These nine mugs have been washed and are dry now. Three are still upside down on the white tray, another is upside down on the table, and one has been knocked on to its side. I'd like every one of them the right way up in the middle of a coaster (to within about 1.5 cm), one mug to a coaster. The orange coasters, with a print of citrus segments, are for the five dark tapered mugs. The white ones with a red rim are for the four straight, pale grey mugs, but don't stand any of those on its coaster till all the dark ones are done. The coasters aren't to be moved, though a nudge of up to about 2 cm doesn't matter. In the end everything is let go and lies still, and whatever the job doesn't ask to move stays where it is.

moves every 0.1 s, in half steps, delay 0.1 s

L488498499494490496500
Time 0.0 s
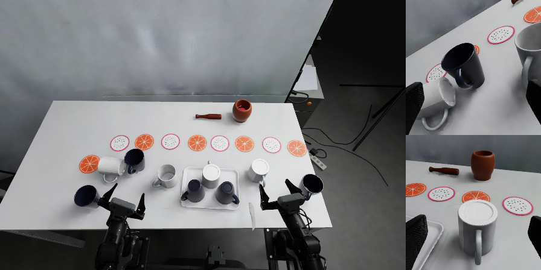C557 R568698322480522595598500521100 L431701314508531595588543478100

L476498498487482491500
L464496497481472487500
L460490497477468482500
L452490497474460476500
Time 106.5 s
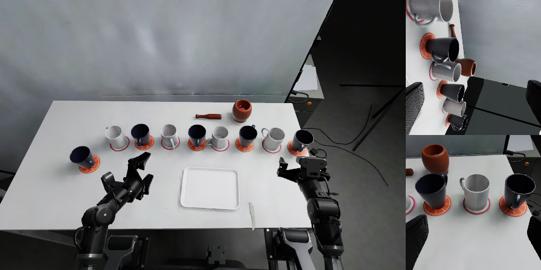C557 R584676335507549587600501492098 L453672327532532589503406533099

hold
hold
hold
hold
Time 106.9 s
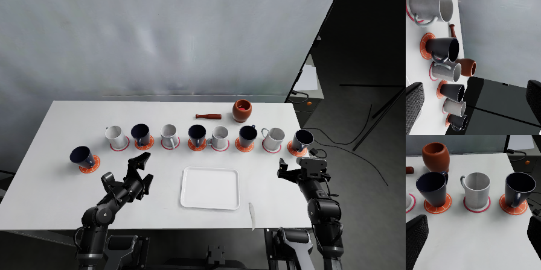C557 R584676334506549587600501492098 L453672327532532589503406533099

hold
hold
hold
hold
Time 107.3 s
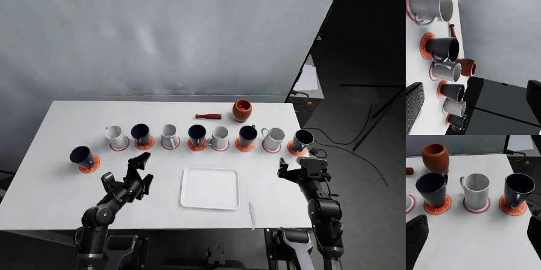C557 R584675334506549587600501492098 L453672327532532589503406533099

hold
hold
hold
hold
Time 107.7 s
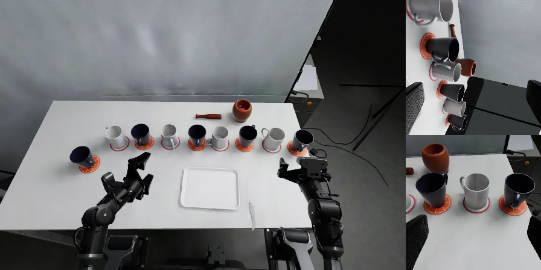C557 R584675334506549587600501492098 L453672327532532589503406533099

hold
hold
hold
hold
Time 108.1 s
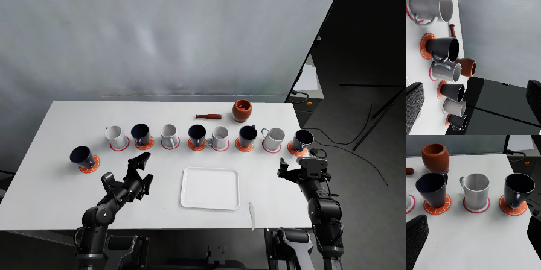C557 R584675334506549587600501492098 L453672327532532589503406533099

hold
hold
hold
hold
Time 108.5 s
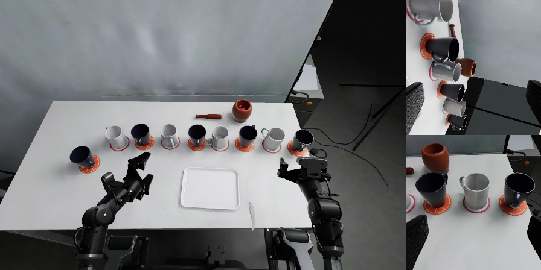C557 R584675334506549587600501492098 L453672327532532589503406533099

done
